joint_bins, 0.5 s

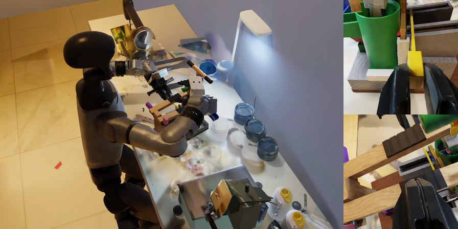R joints -98 -68 74 0 77 42 58, 263 -35 190, -13 74 -66, 97 -6 -26, 0. L joints -14 55 -11 -5 -38 8 -60, 258 93 86, 24 -92 -31, -97 -25 0, 11. Camera -43 -771 1028, 22 63 -75, 94 -33 0

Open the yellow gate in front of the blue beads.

132 129 129 128 126 124 126 0 130 127 129 128 128 127 129 89
